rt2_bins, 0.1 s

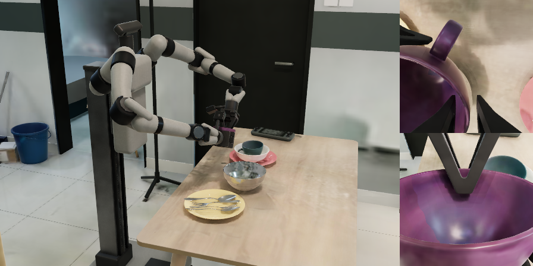R 399 45 162, -1 90 -43, 100 1 1, 83. L 399 106 179, 0 -51 -86, 0 86 -51, 18. Camera 921 -1650 840, -32 88 -34, 94 35 0

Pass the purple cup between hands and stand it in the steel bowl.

0 128 128 128 128 128 128 137 128 128 128 128 129 128 255
